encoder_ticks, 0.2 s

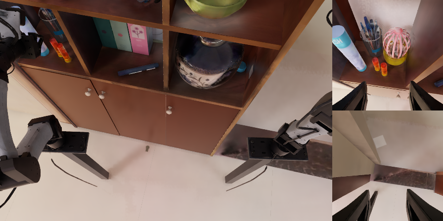R joints -40 80 101 -86 -17 -36, 245 -539 310, 50 -3 -87, -1 -100 3, 45. L joints 16 44 59 -51 15 10, 244 423 285, 82 -4 -57, -4 -100 1, 51. Camera -253 0 918, 39 1 -92, 3 -100 0
1595,2953,3195,1065,1851,1639,45,2226,2545,2720,1466,2217,2161,51

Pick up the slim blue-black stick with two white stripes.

1623,2839,3105,1103,1863,1652,45,2149,2475,2686,1439,2196,2154,50
